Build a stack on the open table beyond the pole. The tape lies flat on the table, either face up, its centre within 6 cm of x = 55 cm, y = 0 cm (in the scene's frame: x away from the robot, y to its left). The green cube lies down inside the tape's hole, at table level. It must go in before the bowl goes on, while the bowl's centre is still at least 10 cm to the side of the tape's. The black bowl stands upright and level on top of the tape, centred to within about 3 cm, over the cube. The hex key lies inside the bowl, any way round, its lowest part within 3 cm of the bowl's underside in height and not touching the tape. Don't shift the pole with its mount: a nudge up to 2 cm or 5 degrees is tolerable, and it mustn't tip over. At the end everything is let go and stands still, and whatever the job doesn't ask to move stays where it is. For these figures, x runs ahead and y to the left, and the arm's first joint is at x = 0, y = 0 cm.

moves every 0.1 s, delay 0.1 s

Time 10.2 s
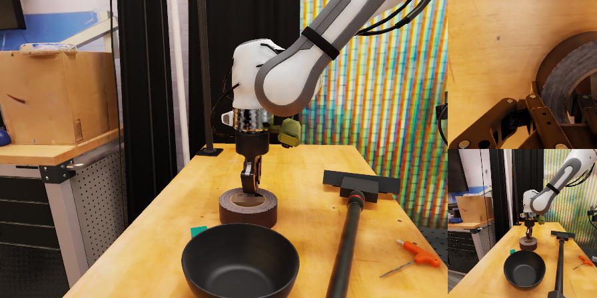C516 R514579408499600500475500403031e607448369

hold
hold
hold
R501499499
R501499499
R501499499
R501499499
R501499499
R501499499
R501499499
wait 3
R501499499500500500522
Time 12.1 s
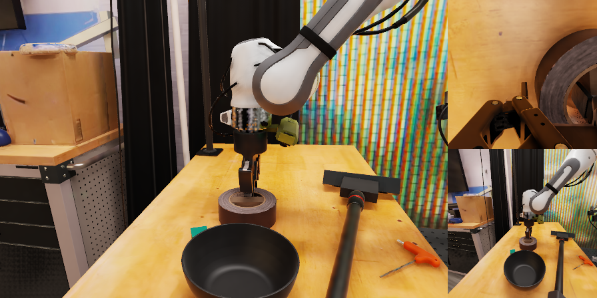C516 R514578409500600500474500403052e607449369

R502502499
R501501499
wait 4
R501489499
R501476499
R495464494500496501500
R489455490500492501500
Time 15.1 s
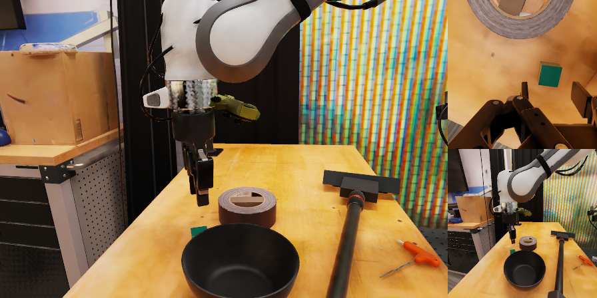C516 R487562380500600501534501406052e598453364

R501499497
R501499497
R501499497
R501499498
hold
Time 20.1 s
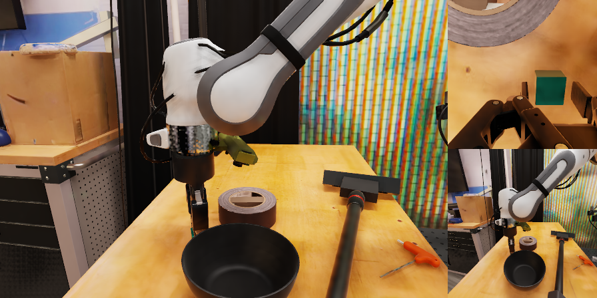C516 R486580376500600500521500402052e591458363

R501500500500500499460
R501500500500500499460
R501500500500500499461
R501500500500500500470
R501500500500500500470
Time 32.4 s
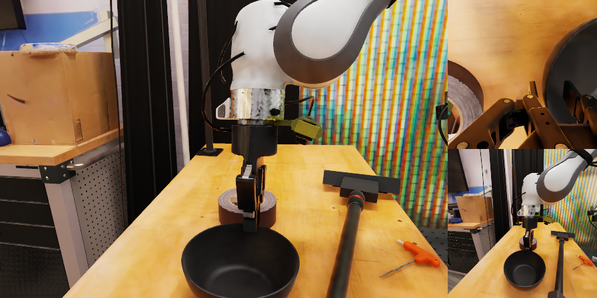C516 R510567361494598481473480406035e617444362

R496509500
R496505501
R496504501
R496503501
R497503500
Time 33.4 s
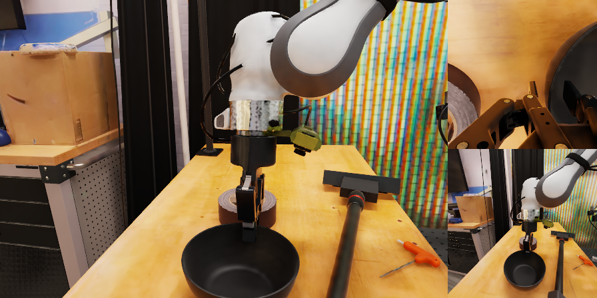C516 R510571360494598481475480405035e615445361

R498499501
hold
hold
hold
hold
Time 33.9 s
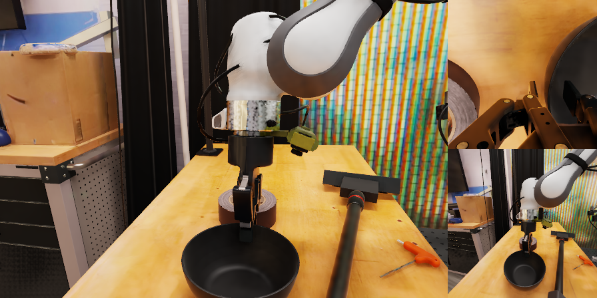C516 R509571361494598481476480405035e614445361

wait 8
R501499500500500499465
R501499500500500499465
R500499500500500500468
R500499500500500500478
R500499500500500500488
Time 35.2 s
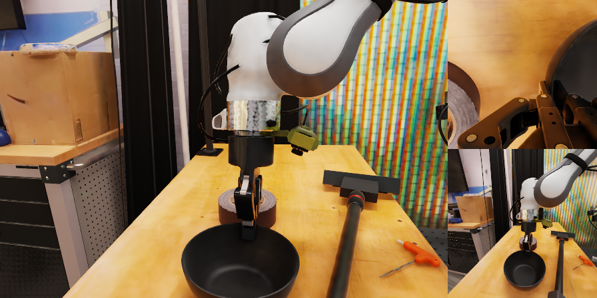C516 R509571361495598480475480405009e614445362

R500500500500500500495
R500500500500500500495
R500500500500500500495
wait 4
R500489501
R500479501
R501468510
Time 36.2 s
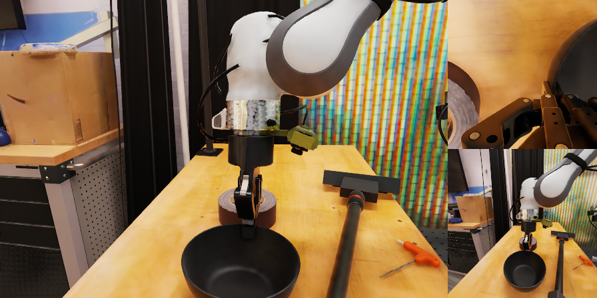C516 R509571361495598480475480405006e614445362

R503460518
R507458539
R511461556
R514469573
R515477581
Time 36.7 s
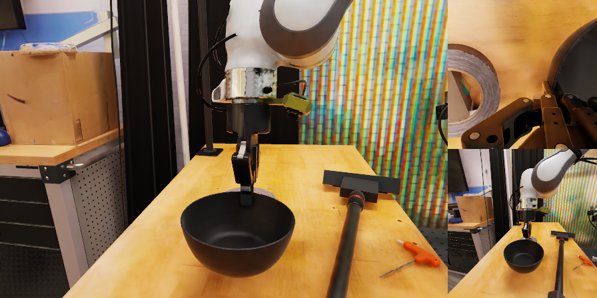C516 R509558371495598479474478406006e619443363

R515486584
R513492584
R511499577503498499495
R508506572503498499495
R504514557503498498495
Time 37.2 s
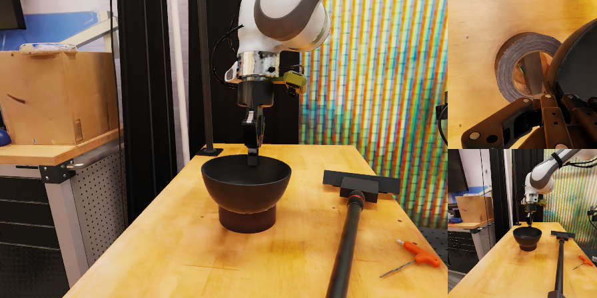C516 R515552401493597479474477406006e621443368

R501520544502498498495
R498521526502498498495
R495521514
R494514506
R493508504
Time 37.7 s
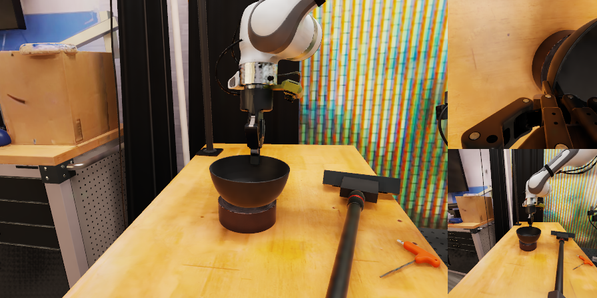C516 R517558414495598479474479406006e616445372

R493504504
R492502504
R493502503
R494502503
R496503501
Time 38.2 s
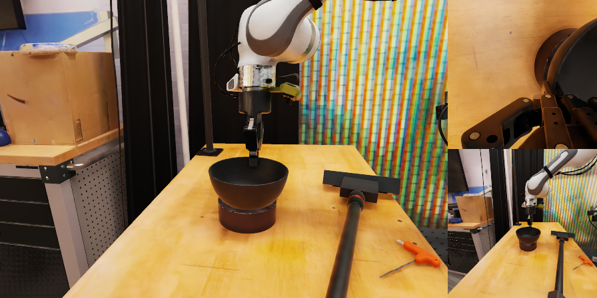C516 R516559415495598480474479406006e614446372

R497502500
R498502500
R498502499
R499502499
R499502499
R500502499
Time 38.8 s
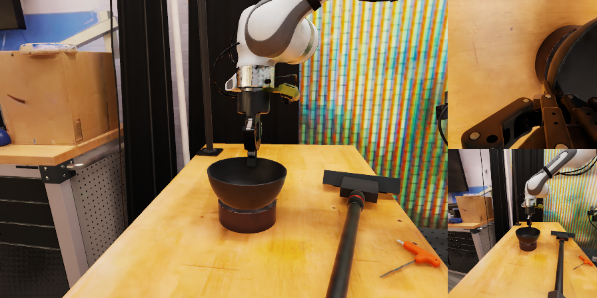C516 R515559415495598481475480405006e614446372

R500502499
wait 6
R501501499500500500530
R501501499500500500530
R501501499500500500529
R502499500499500500519
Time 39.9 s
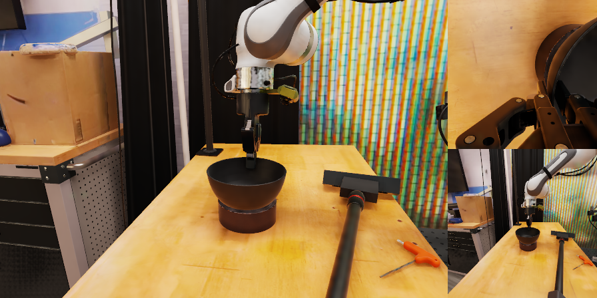C516 R515559415495598481475480405017e613446372

R502496501499500500510
R502494501
R502494501
R502494501
R503495501
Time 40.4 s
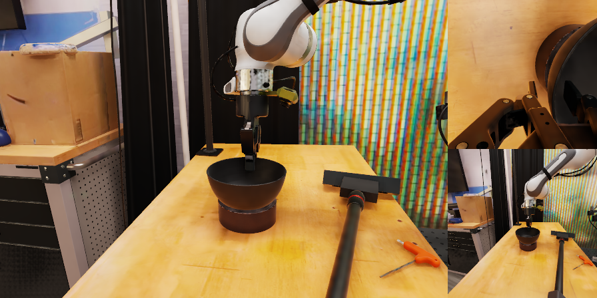C516 R514560415495598481476481405036e613446372

R503495500
R503496499
R503497499
R503486500
R504474501500499500500
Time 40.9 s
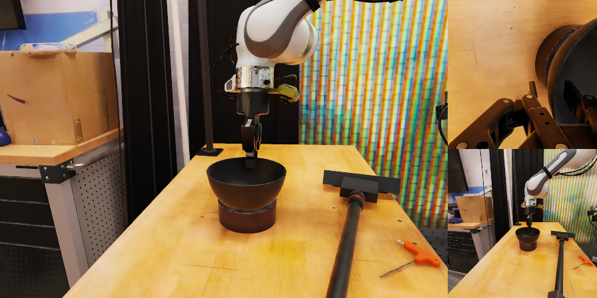C516 R515559415495598480475480405036e614446372

R515468490502493500500
R527466478504488500500
R544473462507483500500
R558481447508481500500
R568490435509480500500
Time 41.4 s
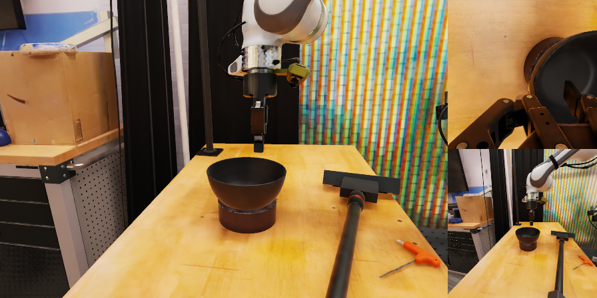C516 R521548410496598481485480403036e624443369

R574495431509480501500
R576500431508481502500
R575504433508482502500
R574508435509482503500
R573512436509482503500
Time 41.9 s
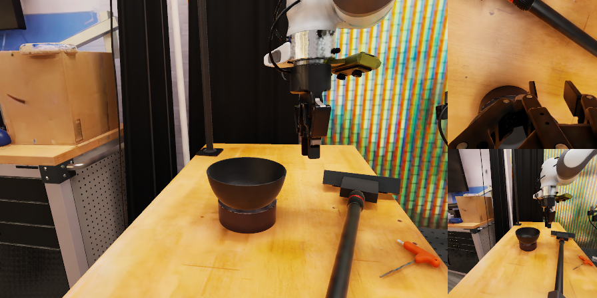C516 R544545386501599486507486401036e652441361

R572517437509481503500
R571520439510481503500
R564526448510480504500
R557531455510480504500
R542535470509485505500
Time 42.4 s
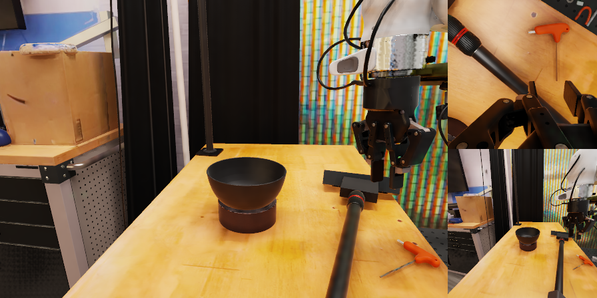C516 R568551363503600493530492405036e680450356

R530538480507489504500
R515528491505494504500
R505518497504497504500
R498509500503499504500
R495504500502499504500
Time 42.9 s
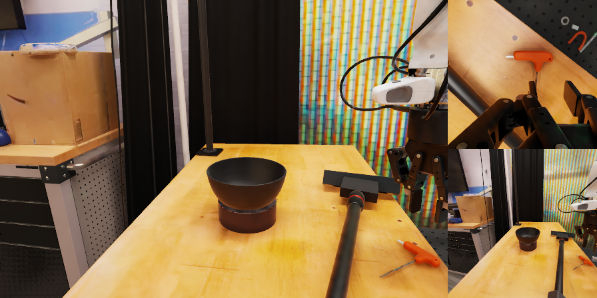C516 R579561356503600498541497409036e692458358

R495503500502499504500
R496503500502499504500
R497503500502500503500e501501502
R499503502e501501503
R500502503
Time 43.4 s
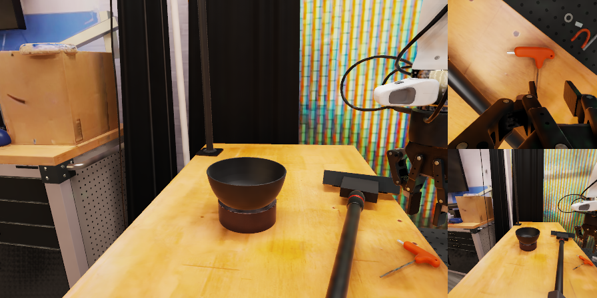C516 R578561356501600500542499409036e692458357

R500501502
R500500502
R501500502e500500505
R501500502e500500505
R501501502
hold
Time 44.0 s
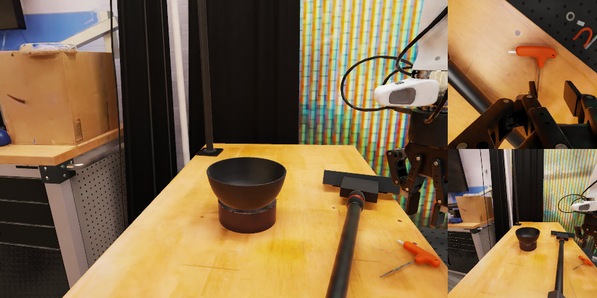C516 R578562356500600500542500409036e693458357

hold
hold
hold
hold
hold
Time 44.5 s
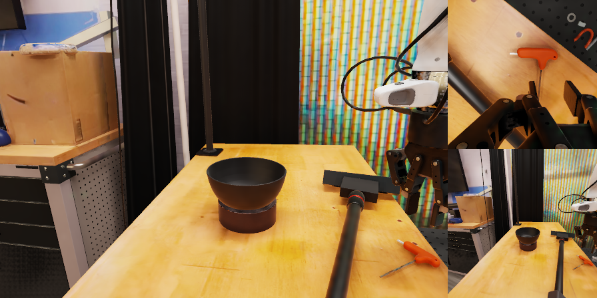C516 R578562356500600501541500409036e692458356

hold
R499510498
R497519498500500497500
R499520498500500500500
R499530498e467543334
R499538501e461573305
R498544507e457590307
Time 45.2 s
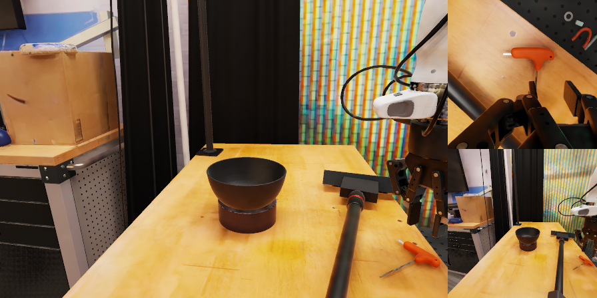C516 R578566354502600500540499408036e689458346

R499550509e454599326
R498549510e456595357
R497545511502498501500e459585390
R497533512502498501500e468565426
R496518509502498501500
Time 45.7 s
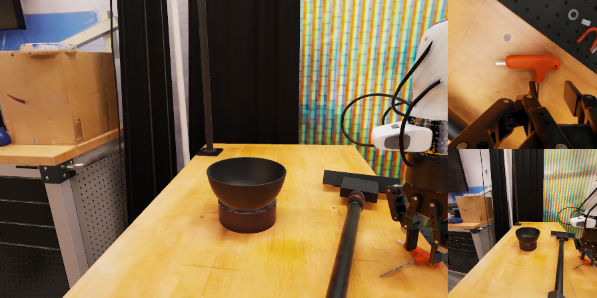C516 R579579355502600500539499408036e681476305

R495505501500497502500
R494501493498497502500
R494501492498497502500e499508495
R495502493498497501500e498505497
R496502495
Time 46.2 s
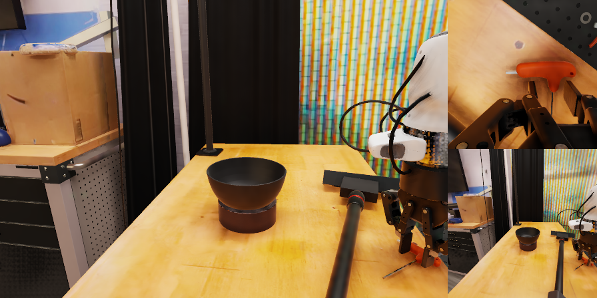C516 R578581357501600501539501408036e677485296

R498501497
hold
hold
R499500502
hold
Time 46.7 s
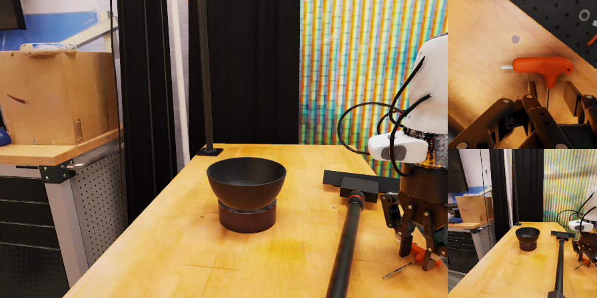C516 R578582356500600500541500409036e677486296

hold
hold
hold
hold
hold
R501500499500500500464
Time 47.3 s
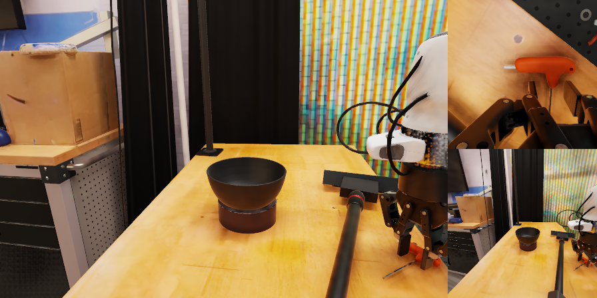C516 R577582356500600500541500409036e676486295

R501500499500500500464
R500500499500500500467
R500500499500500500477
R500500500501500500487
R500500500501500500489
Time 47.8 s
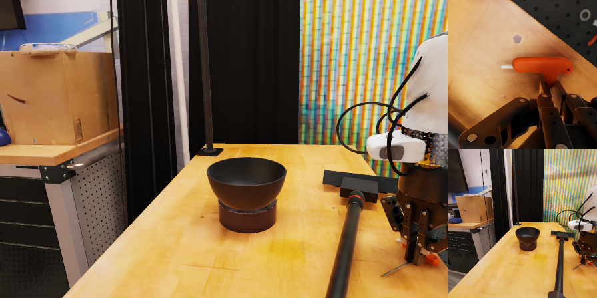C516 R577582356501600500541500409011e676486295

R500500500500500500489
R500500500500500500489
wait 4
R500489500
R500478500
R498463502
R496452504
R487441510501501502490
R478434517501501503490
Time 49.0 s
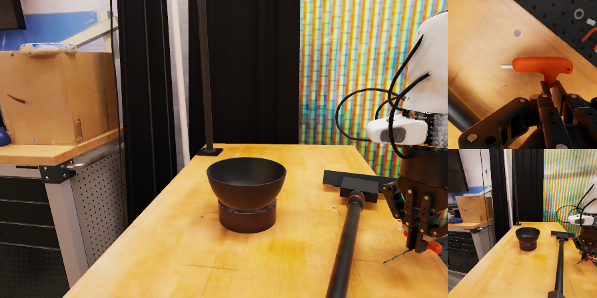C516 R576573356500600499542499409011e677487294

R463434527500502503490
R453437535499502503490
R443447542498501502490
R437456545496501501490
R431467547495500500490e413421540
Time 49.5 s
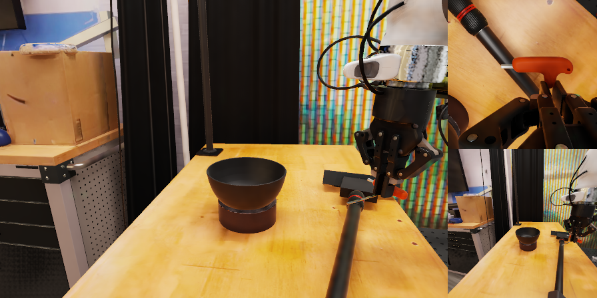C516 R562552363493600502541504409011e663483292

R425474549495499501490e417418556
R421485549494499501490
R419491548494498502490
R419499550494498503490
R419504551494498505490
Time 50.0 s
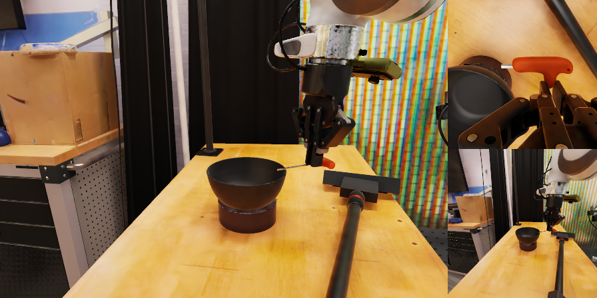C516 R537545378491600500540504408011e636464302

R431520544494498505490e448453591
R444533536494498505490e458461588
R463539523495499504490
R477540513496499504490
R486529508497499503490
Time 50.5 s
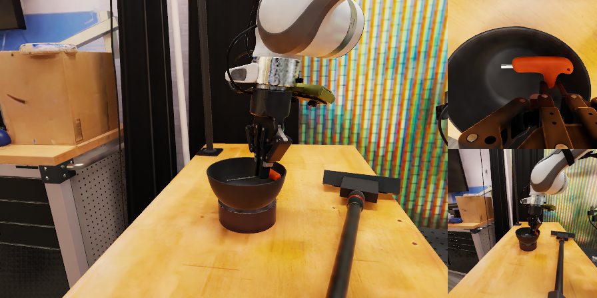C516 R517557389488599496540501409011e616453323

R491521507
R495515508
R497512509
R498507509
R499503509
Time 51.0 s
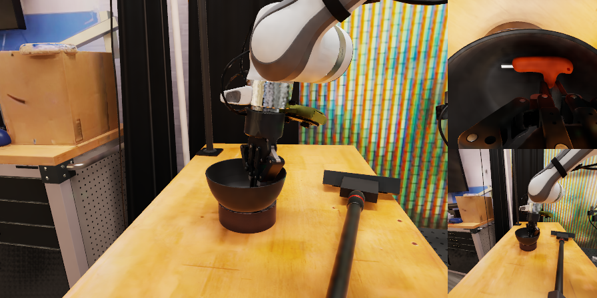C516 R515565389487599494541499409011e612452330

R499501508
R499501507
R499500507
R500500507
R500500507
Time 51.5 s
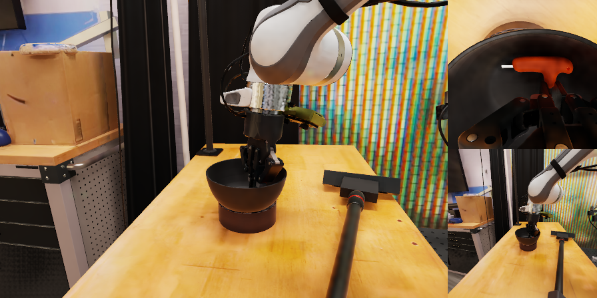C516 R514566390487599494541500409011e611451331

R501499506
R500499504
R500498502
hold
hold
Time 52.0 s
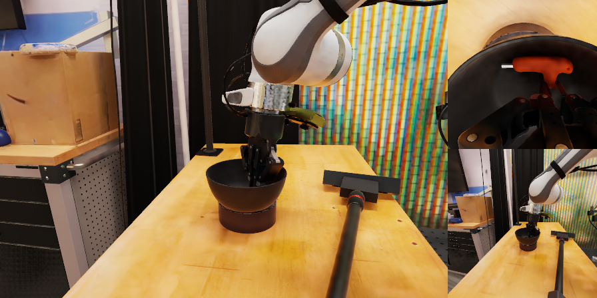C516 R514566391485599493541499409011e612450334

hold
hold
R500499500501501500522
R500499500501501500522
R500499500501501500521
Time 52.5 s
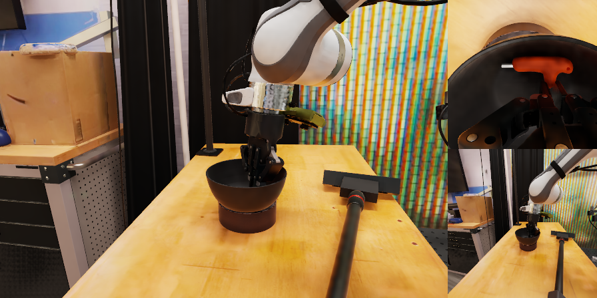C516 R514566391485599493541499409016e612450335

R500499500501501500513
hold
hold
hold
hold
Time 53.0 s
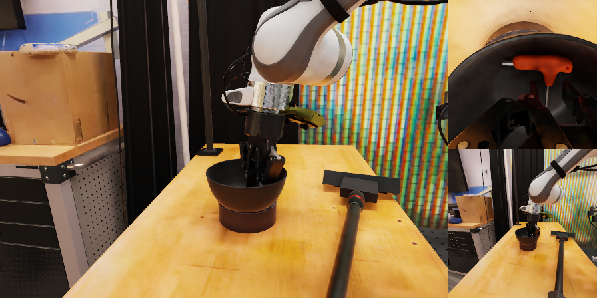C516 R514566391485599493542500409033e612450334

hold
hold
hold
hold
R501489499
